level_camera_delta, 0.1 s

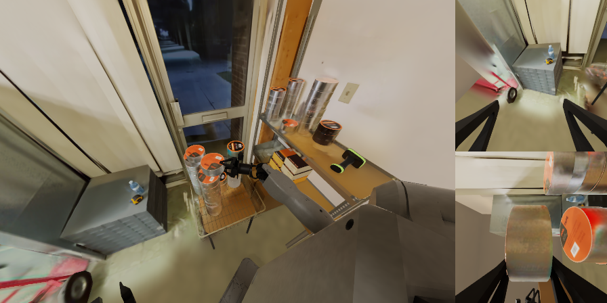R -31 521 443, -98 1 20, 1 100 -1, 52. L -366 564 -30, -72 38 59, 69 28 66, 89. Base. Head -51 43. Camera 601, 0 68 73, 100 1 0

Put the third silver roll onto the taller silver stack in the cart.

R499499499501500501459 L500500500500500500499
